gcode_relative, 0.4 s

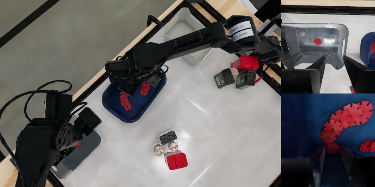R 293 -69 18, 18 0 -98, -22 98 -4, 30. L 248 217 123, -1 0 -100, 2 -100 0, 38. Camera 140 48 755, 11 -10 -99, -70 -72 -1

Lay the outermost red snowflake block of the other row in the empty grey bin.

T1 G91 G1 X0.5 Y-0.8 Z22.0 A1.2 B1.0 C-7.3 S20.0
T2 G91 G1 X-3.9 Y-33.5 Z-1.6 A0.2 B0.7 C0.7 S36.3
